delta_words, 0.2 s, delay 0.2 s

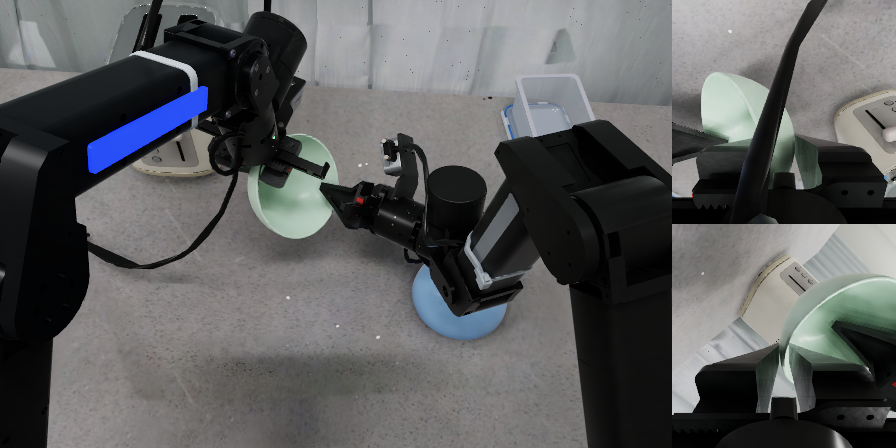R 4 630 453, -80 20 56, -50 -74 -45, 9. L -81 590 451, 1 96 29, -92 -11 37, 18. Camera 748, 2 84 54, 100 -2 0

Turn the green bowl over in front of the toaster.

R right 1 down 1 tipaway 0 close 9 L right 1 down 3 near 1 tipnear 1 close 18
